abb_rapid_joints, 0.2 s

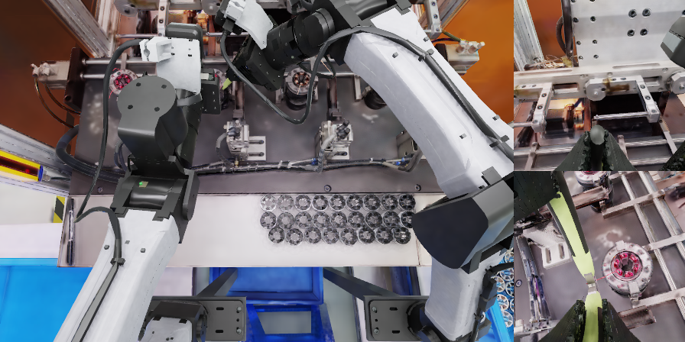R joints 28 131 127 -55 -40 -31, 432 131 190, 5 75 -66, 94 -25 -22, 14. L joints -5 77 43 21 -2 4, 431 189 244, 97 -6 -22, -7 -100 -6, 9. Camera 151 86 636, 23 1 -97, 0 -100 -2
T_ROB_R: MoveAbsJ [27.9,131.3,127.3,-55.4,-39.6,-30.5], vmax, fine, tool0;
T_ROB_R: g_MoveTo 13.8;
T_ROB_L: MoveAbsJ [-5.0,76.5,42.8,21.1,-2.3,3.7], vmax, fine, tool0;
T_ROB_L: g_MoveTo 9.4;

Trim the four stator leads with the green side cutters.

T_ROB_R: MoveAbsJ [27.9,130.5,125.4,-53.1,-40.8,-30.5], vmax, fine, tool0;
T_ROB_R: g_MoveTo 7.2;
T_ROB_L: MoveAbsJ [-5.6,76.4,44.4,19.3,-5.1,4.1], vmax, fine, tool0;
T_ROB_L: g_MoveTo 0.0;
